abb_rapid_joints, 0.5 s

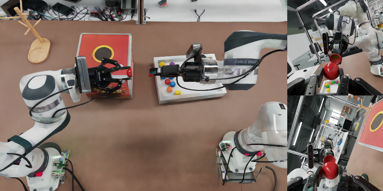R joints 79 -38 -23 -152 128 153 -78, 250 -52 468, 11 99 -6, 34 -10 -94, 34. L joints -14 -42 -35 -155 -129 124 141, 252 43 468, 12 -99 -6, -93 -9 -35, 34. Camera -73 23 1027, 38 -5 -92, -9 -100 2
T_ROB_R: MoveAbsJ [79.3,-37.9,-23.1,-151.9,128.1,152.6,-77.7], vmax, fine, tool0;
T_ROB_R: g_MoveTo 34.1;
T_ROB_L: MoveAbsJ [-14.3,-41.5,-35.2,-154.8,-129.1,124.4,140.6], vmax, fine, tool0;
T_ROB_L: g_MoveTo 34.0;

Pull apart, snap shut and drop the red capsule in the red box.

T_ROB_R: MoveAbsJ [79.6,-37.6,-23.4,-151.5,127.7,152.1,-77.4], vmax, fine, tool0;
T_ROB_R: g_MoveTo 0.3;
T_ROB_L: g_MoveTo 0.4;
